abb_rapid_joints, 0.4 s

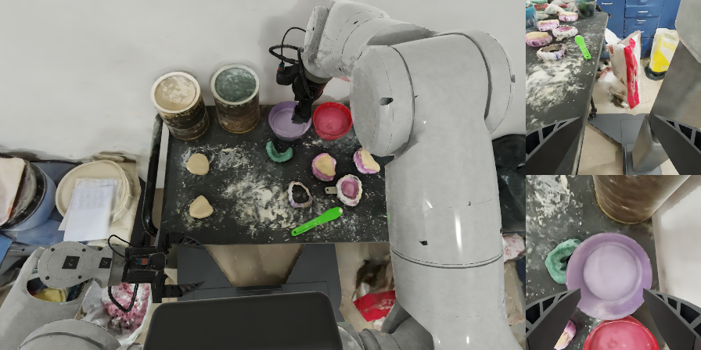R joints 29 -97 -94 -68 111 1 51, 523 -133 120, 4 17 -98, 98 -18 1, 67. L joints 141 -46 -110 -131 -10 2 -72, 151 127 79, 0 -82 -57, -100 0 0, 80. Camera 98 -14 784, 35 -2 -94, -6 -100 0
T_ROB_R: MoveAbsJ [28.7,-96.5,-93.9,-67.6,111.3,1.0,50.5], vmax, fine, tool0;
T_ROB_R: g_MoveTo 66.7;
T_ROB_L: MoveAbsJ [141.2,-45.8,-110.3,-131.3,-9.6,1.8,-72.4], vmax, fine, tool0;
T_ROB_L: g_MoveTo 79.5;

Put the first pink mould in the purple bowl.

T_ROB_R: MoveAbsJ [29.6,-96.4,-94.0,-68.4,111.1,0.8,51.1], vmax, fine, tool0;
T_ROB_R: g_MoveTo 66.9;
T_ROB_L: g_MoveTo 80.0;
